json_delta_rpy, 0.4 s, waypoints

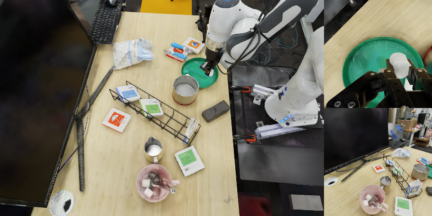R 327 -128 98, -5 2 -100, 66 75 -2, 23. Camera 497 466 854, 3 -46 -89, -100 -8 0

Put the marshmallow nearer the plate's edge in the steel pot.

{"arm": {"position": {"x": 52.9, "y": 41.5, "z": 22.1}, "rotation": {"roll": 4.3, "pitch": 3.5, "yaw": 33.2}}}
